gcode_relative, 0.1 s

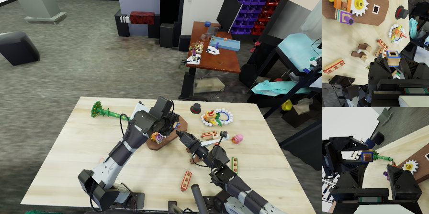R 288 -23 240, 74 67 0, 42 -46 -78, 59. L 311 11 277, 45 -46 -77, 66 -41 63, 31. Camera -58 76 865, 63 1 -78, 4 -100 2

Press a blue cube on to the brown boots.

T1 G91 G1 X2.7 Y3.0 Z-0.5 A0.0 B0.2 C0.0 S59.5
T2 G91 G1 X0.0 Y0.0 Z0.0 A0.0 B0.0 C0.0 S0.0
